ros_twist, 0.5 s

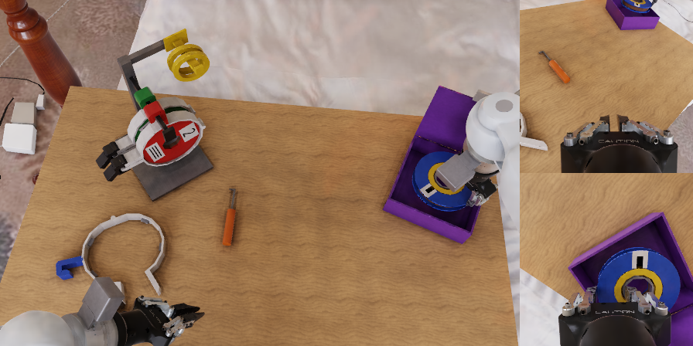R 652 -361 172, 13 -14 -98, 74 68 0, 43. L 336 96 201, 42 -54 -73, -60 -77 22, 13. Camera 154 -41 1076, 47 8 -88, 16 -99 0

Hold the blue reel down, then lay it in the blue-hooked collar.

right_twist: {linear: {x: -0.101, y: 0.152, z: 0.125}, angular: {x: 0.76, y: 0.16, z: 0.31}}
right_gripper: {position: 0.000}
left_twist: {linear: {x: 0.029, y: -0.004, z: 0.106}, angular: {x: -0.04, y: -1.08, z: -0.45}}
left_gripper: {position: 0.035}
